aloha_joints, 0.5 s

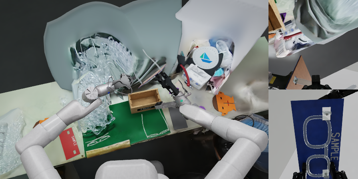R joints 81 51 -124 -85 -31 44 -58, 554 -167 305, 67 62 41, -72 43 54, 46. L joints -74 38 83 -84 129 -6 19, 570 -35 252, 46 -83 -30, 87 34 36, 0. Camera 73 -12 1133, 44 -2 -90, -6 -100 -1
[-1.288, 0.658, 1.447, -1.462, 2.252, -0.099, 0.323, 0.00, 1.421, 0.893, -2.167, -1.480, -0.549, 0.761, -1.008, 0.65]

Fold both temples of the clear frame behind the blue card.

[-1.338, 0.595, 1.457, -1.420, 2.220, -0.134, 0.317, 0.00, 1.421, 0.893, -2.167, -1.480, -0.549, 0.761, -1.008, 0.01]
